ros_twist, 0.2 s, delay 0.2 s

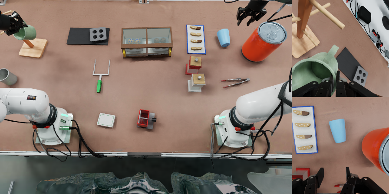R 501 -560 278, -1 0 -100, -7 -100 0, 50. L 451 648 304, 58 -16 -80, 55 -65 53, 8. Camera -234 -27 1034, 36 1 -93, 1 -100 -1

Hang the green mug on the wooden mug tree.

right_twist: {linear: {x: -0.002, y: -0.001, z: -0.001}, angular: {x: 0.00, y: 0.00, z: 0.00}}
right_gripper: {position: 0.050}
left_twist: {linear: {x: 0.014, y: -0.006, z: 0.025}, angular: {x: 0.07, y: -0.11, z: -0.12}}
left_gripper: {position: 0.000}
